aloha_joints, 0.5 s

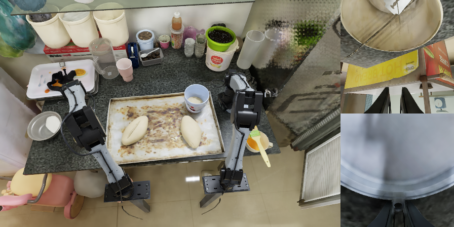R joints -11 126 96 -63 0 61, 399 -303 17, -4 1 -100, -94 -33 4, 12. L joints 26 119 100 -90 -36 60, 256 463 125, -49 42 -77, -65 -76 0, 13. Camera -177 33 964, 51 -3 -86, -7 -100 -1
[0.447, 2.069, 1.750, -1.573, -0.630, 1.054, 0.13, -0.185, 2.191, 1.677, -1.097, 0.005, 1.057, 0.12]

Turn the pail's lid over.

[0.447, 2.069, 1.750, -1.575, -0.630, 1.054, 0.14, -0.180, 2.133, 1.678, -1.134, 0.008, 1.061, 0.00]
